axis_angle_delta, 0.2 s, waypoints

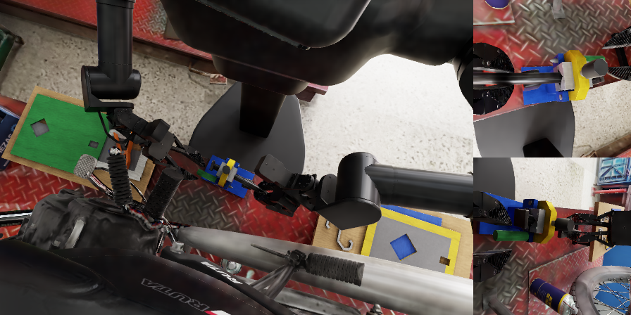R 180 -109 110, 21 80 -55, 97 -13 18, 36. L 179 84 98, 6 -44 -90, -97 20 -16, 18. Camera 246 31 926, -16 -5 -99, -30 95 0

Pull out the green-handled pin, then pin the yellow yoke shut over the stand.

right position: 0.5 -5.0 1.9; rotation: -0.57 0.23 -0.79 6.7; gripper: 4.1
left position: -0.1 -0.2 0.0; rotation: 0.14 0.99 -0.07 0.4; gripper: 4.0
